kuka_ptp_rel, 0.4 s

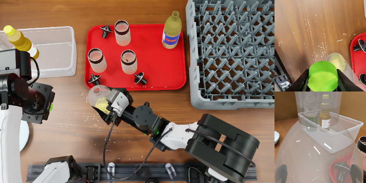R joints 58 102 30 66 1 -1, 236 134 153, 53 84 -11, 85 -53 1, 75. L joints 10 69 77 -90 -1 -69, 189 279 234, 12 2 -99, 97 -22 11, 31. Camera 18 5 889, 31 1 -95, -1 -100 -2

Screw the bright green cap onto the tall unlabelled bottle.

R: GRIP(34.6)
L: PTP_REL {A1 -24.15, A2 8.27, A3 11.30, A4 -0.55, A5 -0.62, A6 -26.35}
L: GRIP(0.0)
